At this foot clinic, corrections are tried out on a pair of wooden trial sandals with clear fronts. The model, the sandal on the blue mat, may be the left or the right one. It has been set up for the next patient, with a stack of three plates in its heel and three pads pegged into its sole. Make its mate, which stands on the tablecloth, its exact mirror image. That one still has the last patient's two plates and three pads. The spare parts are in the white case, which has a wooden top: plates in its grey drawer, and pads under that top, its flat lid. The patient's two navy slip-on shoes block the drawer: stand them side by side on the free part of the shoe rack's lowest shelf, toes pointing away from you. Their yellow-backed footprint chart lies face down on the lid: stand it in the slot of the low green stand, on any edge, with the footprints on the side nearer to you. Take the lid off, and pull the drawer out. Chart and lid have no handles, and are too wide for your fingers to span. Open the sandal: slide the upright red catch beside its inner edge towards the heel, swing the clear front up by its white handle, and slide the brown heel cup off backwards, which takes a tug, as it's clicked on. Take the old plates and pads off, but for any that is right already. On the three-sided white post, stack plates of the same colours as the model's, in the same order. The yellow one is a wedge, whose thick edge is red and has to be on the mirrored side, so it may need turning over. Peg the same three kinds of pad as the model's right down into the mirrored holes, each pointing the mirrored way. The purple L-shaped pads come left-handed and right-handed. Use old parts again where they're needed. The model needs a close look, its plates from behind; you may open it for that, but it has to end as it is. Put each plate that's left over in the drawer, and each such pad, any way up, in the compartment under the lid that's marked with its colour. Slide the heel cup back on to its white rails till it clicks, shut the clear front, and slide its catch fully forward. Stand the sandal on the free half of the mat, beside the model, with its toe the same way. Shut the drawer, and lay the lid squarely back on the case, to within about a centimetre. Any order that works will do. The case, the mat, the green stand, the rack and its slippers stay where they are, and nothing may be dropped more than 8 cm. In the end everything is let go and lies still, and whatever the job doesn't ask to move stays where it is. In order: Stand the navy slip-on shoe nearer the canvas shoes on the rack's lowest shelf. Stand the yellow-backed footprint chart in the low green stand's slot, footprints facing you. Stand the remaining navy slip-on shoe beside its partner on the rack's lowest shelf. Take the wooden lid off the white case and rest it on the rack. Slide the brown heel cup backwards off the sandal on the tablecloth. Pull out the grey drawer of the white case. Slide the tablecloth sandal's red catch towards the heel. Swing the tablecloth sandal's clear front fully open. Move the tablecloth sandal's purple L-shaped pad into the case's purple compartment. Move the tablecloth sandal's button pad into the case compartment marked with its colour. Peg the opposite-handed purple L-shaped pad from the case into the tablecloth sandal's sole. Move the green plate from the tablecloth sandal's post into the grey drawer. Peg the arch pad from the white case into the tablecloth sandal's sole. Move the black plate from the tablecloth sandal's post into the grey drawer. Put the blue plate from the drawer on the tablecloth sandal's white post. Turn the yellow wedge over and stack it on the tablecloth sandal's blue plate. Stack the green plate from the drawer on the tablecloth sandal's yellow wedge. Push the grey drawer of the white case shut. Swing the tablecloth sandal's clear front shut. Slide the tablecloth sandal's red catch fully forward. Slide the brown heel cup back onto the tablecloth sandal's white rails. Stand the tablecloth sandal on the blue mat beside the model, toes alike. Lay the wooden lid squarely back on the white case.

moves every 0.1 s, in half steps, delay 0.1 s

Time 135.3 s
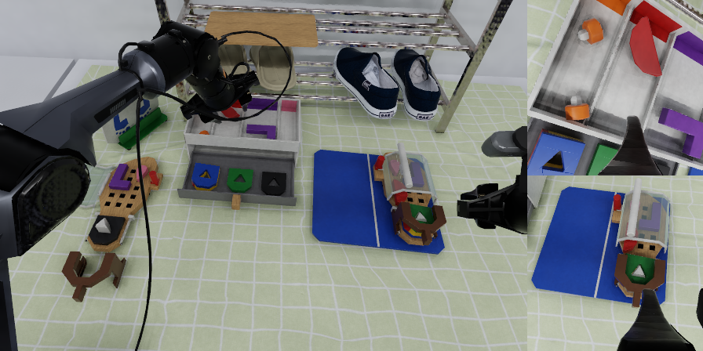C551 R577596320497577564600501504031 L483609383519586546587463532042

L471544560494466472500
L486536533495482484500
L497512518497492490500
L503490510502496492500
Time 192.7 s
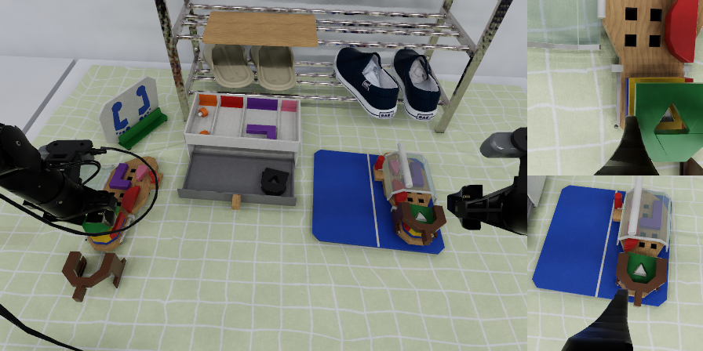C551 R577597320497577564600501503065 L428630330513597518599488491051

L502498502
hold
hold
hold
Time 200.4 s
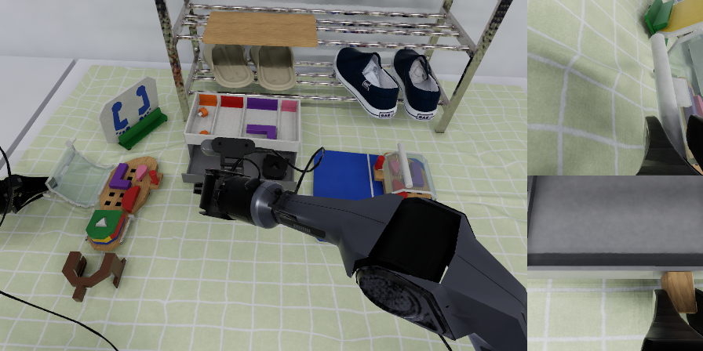C551 R490639358503580560600502493016 L395635351555546569569428493024

R506494564500500500490
R505494556
R504494542
R502494532
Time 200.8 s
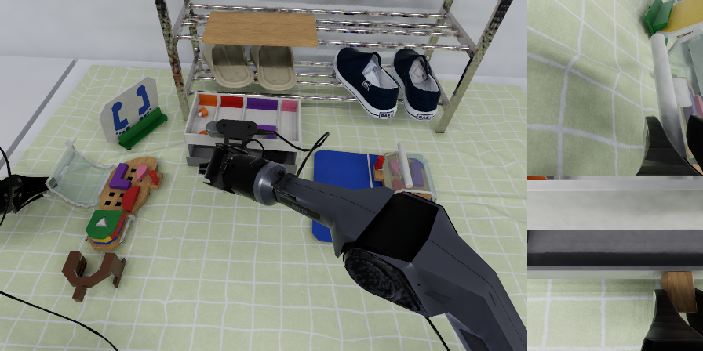C551 R491639368502580560600502493016 L395635351555546569569428493024

R501496518
R500496506
R502496502
R502496502
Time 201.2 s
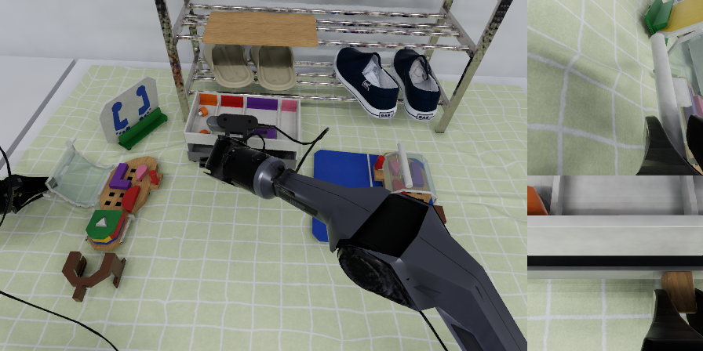C551 R491639371503580560600502493016 L395635351555546569569427493024

R502496502
R502496502
R502496502
R502496502
R502498502
hold
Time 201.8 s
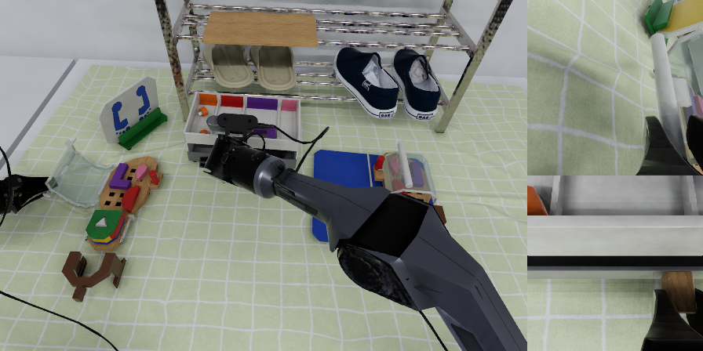C551 R491639371503580559600502493016 L395635351555546569569427493024

hold
R502498502502500498517 L500500500500500500491
R502498502502500500516 L502500500500500500491
R500498500502500500512 L502500500500500500495
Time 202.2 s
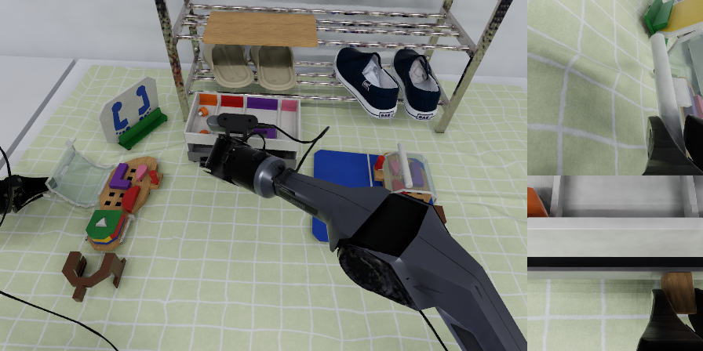C551 R491639372503580560600502493024 L395635351555546569569427493018

R498500496 L502500498
R493480476500496500500 L510482499497502510500
R492462458498494500500 L520464499493506520500
R489442443494474502500 L530452498490510531500
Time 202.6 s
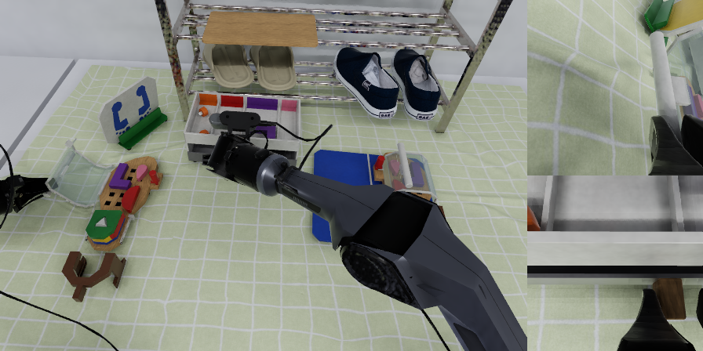C551 R492637371503580560600501493031 L396634351554548569570429494015

R482432429490452503500 L540446498488512533500
R483434421490436507500 L548452495488512533500
R487436421494430508500 L554458493486512531500
R500444424503434510500 L558466493484512531500
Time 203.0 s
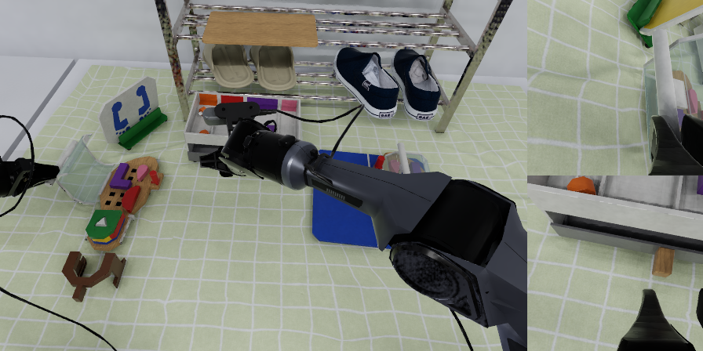C551 R491625361487582555598503519031 L402625352547561563582443493015

R510450427509438510500 L560474493484510533500
R520458431517446509500 L560482491484508533500
R526466434521450509500 L558488491484506535500
R531474444524460507500 L556496493484504535500
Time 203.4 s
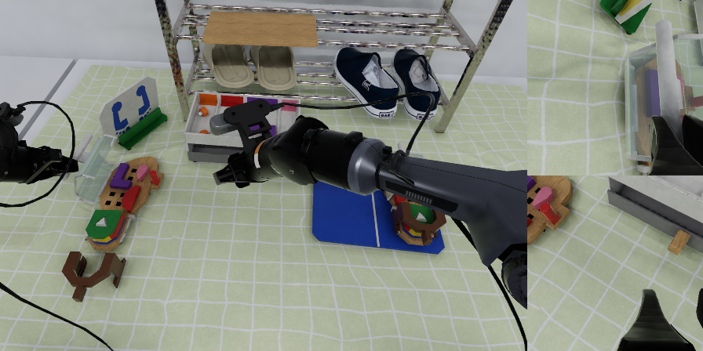C551 R493616350464578551585505552031 L413620351539574554590458491015

R533476454524470505500 L554500495484502535500
R522486473516484503500 L550508497486500537500
R509492487508492504500 L546512499488500537500
R502500496 L538516500490498535500
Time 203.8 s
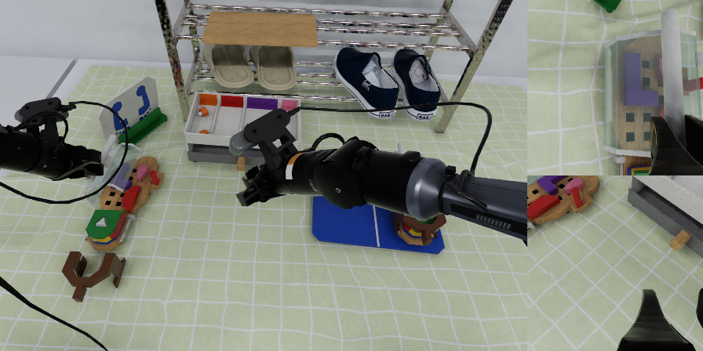C551 R498612344454572552575500566031 L425621350527585544596475490015

R500502496 L534518502490498533500
R502504496 L526516504494498528500
R502502496 L518516507496498526500
L515518511495498524500
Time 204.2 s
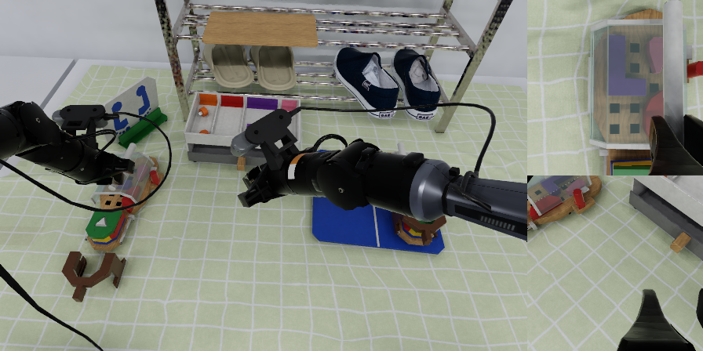C551 R498612343453571552575500567031 L433625348513592537599490490015

L517520511495498524500
L507510514499498516500
L497500514503498510500
L497494514504498504500
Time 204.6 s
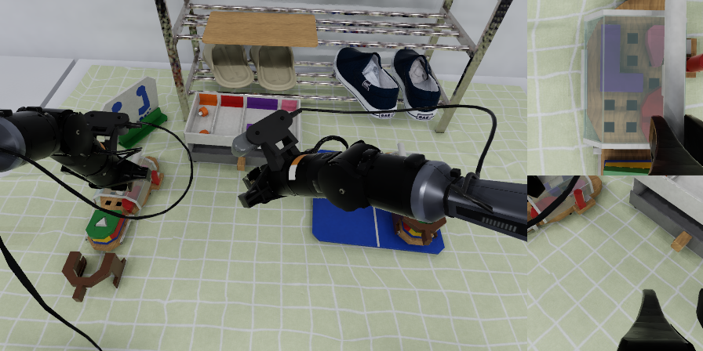C551 R498612343453571552575501566031 L435629348502595532600501490015

L497492514
L497492514
L497492512
L497494510
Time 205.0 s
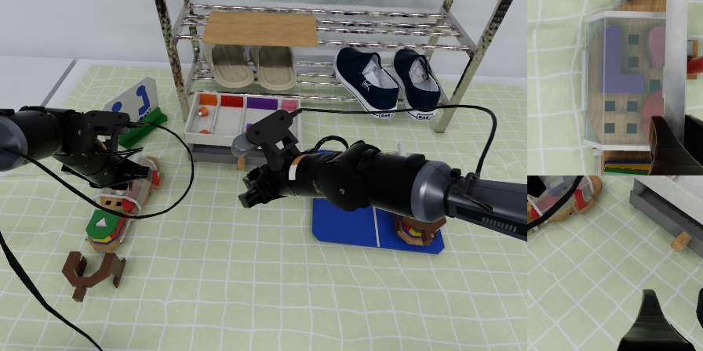C551 R498612343453571552575501566031 L435628348502594533600501491015

L498496508
L498498506
L500498504
hold
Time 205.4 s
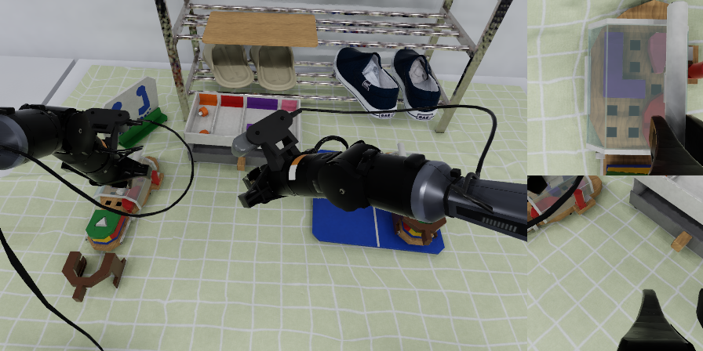C551 R498612343453571552575501566031 L435628349501594534600502491015

hold
hold
L500500500500500500513
L500500500500500500513
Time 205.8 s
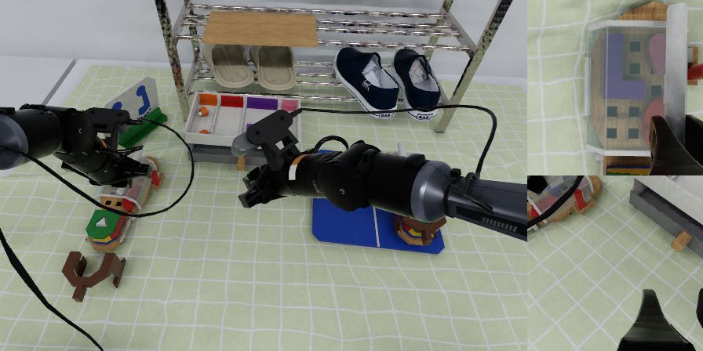C551 R498612343453571552575501566031 L435628350501594534600502491018

L500500500500500500507
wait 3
L500482492
L501462486
L507456486496500500500
